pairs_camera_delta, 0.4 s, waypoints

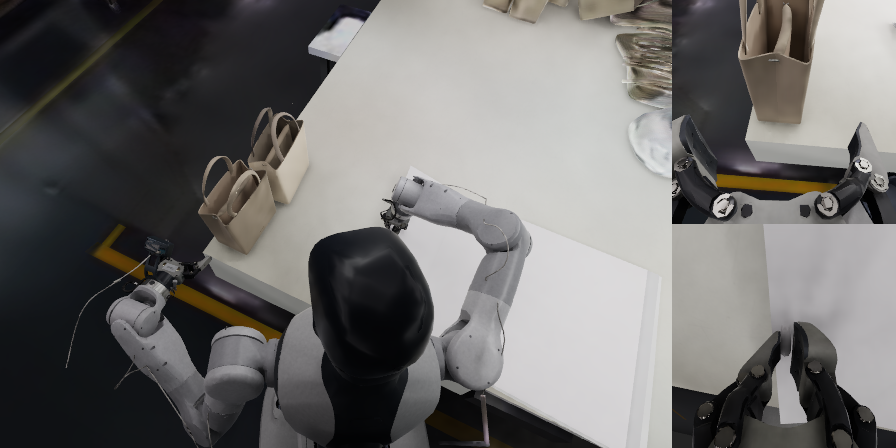R 189 16 1372, -12 41 90, 92 39 -5, 8. L -413 70 1130, 34 -66 67, 94 29 -19, 126. Camera 1285, -1 -48 -88

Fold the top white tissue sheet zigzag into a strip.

R: position x=-31 y=-55 z=-61 rotation rx=+6.5 ry=-8.0 rz=+3.2 grip=-8
